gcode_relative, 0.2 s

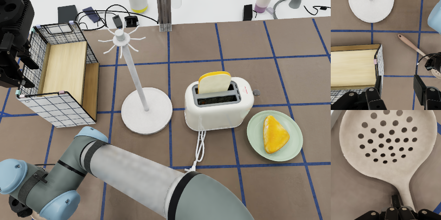R 248 359 18, 0 0 -100, 81 59 0, 0. L 458 301 413, 0 0 -100, -100 -2 0, 48. Camera 173 -21 803, 42 4 -90, -2 -100 -6

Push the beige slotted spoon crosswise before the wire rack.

T1 G91 G1 X6.8 Y9.1 Z-0.1 A0.0 B0.0 C-3.3 S0.3
T2 G91 G1 X0.0 Y0.0 Z0.0 A0.0 B0.0 C0.0 S48.3
